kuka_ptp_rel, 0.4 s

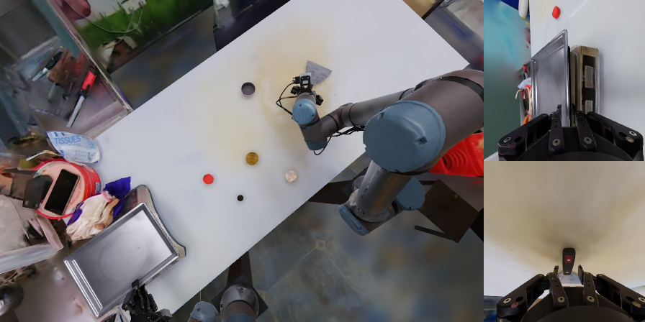R joints 82 -60 134 -192 -125 47, 506 -446 27, 31 -63 -71, 90 43 0, 45. L joints 118 -88 162 -209 -112 -69, 308 557 117, 76 -1 -66, -66 1 -76, 23. Camera 332 78 904, 12 -10 -99, -62 -78 0

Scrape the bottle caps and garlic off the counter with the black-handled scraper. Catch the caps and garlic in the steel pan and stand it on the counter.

R: PTP_REL {A1 -0.15, A2 0.10, A3 0.00, A4 -0.29, A5 0.13, A6 -0.19}
R: GRIP(5.5)
L: PTP_REL {A1 0.38, A2 1.07, A3 0.06, A4 -1.14, A5 -0.34, A6 0.15}
L: GRIP(0.0)
